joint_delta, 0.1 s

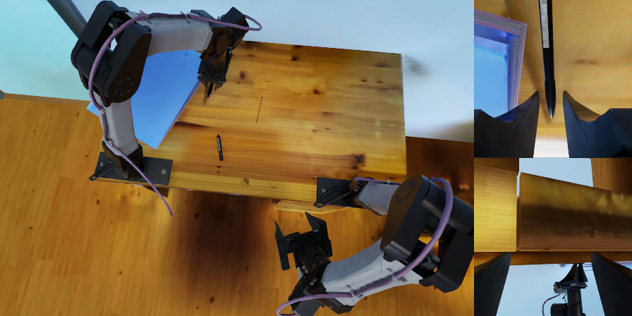R joints 151 104 42 -47 25 -47, -94 -149 -5, 46 23 -85, -40 92 4, 87. L joints -35 111 72 -44 -12 -25, 289 130 17, 22 10 -97, -15 -98 -13, 25. Camera -136 1 768, 26 3 -97, 12 -99 0

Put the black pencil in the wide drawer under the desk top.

R533538478528540485500 L500505495503498497499
